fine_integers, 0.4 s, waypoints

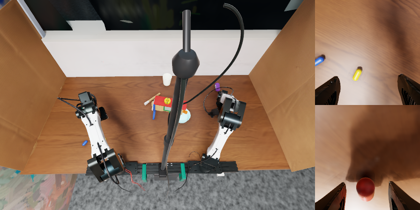R 315 -469 19, -20 -45 -87, 91 -42 1, 41. L 243 367 216, 36 18 -92, 45 -89 0, 56. Camera -184 42 995, 55 -2 -84, -2 -100 1
31497,-46936,1864,23566,14944,-6202,4130,24330,36672,21647,-29029,-6901,-6105,5560

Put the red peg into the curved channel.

31326,-47064,1495,23483,15144,-6287,4192,24304,36660,21658,-29029,-6902,-6103,5664
